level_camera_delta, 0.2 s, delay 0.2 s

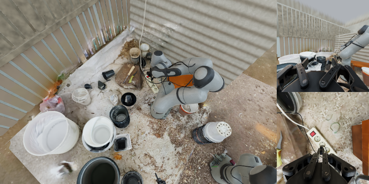R 143 1111 727, -2 100 -1, 97 2 -24, 13. L 47 798 -80, -39 -10 92, 92 -1 39, 88. Camera 1224, 0 89 46, 100 0 0

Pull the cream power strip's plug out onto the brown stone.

R499484498500500500488 L500500500
